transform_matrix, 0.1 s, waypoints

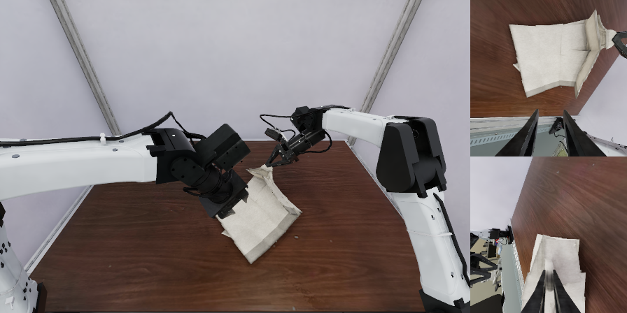R 423 -111 128, -16 78 -60, 55 -43 -71, 11. L 227 -1 167, 25 -42 -87, 47 -73 49, 36. Camera -79 6 575, 77 0 -63, 0 -100 0
right matrix: 0.818 0.553 -0.159 0.423 0.446 -0.434 0.783 -0.111 0.365 -0.711 -0.601 0.128; gripper: 0.011
left matrix: 0.846 0.471 0.251 0.227 0.534 -0.734 -0.419 -0.001 -0.014 0.488 -0.873 0.167; gripper: 0.036

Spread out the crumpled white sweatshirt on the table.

right matrix: 0.818 0.552 -0.160 0.423 0.445 -0.432 0.785 -0.111 0.364 -0.713 -0.599 0.128; gripper: 0.000
left matrix: 0.841 0.447 0.304 0.233 0.541 -0.695 -0.474 -0.005 0.000 0.563 -0.826 0.181; gripper: 0.038
